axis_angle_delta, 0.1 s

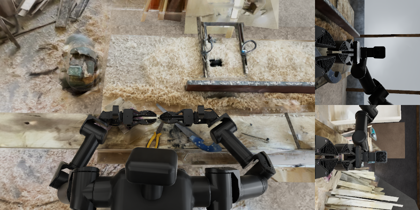R 345 -46 127, 0 100 -1, 100 0 0, 4. L 345 -8 127, 0 -100 0, -100 0 0, 16. Camera 11 -5 1263, 33 -2 -94, 0 -100 2

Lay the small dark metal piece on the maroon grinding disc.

right position: 0.1 0.0 0.3; rotation: 0.89 -0.40 -0.22 0.4; gripper: 0.0
left position: 0.0 0.0 0.1; rotation: 0.61 -0.79 -0.08 0.2; gripper: 1.6
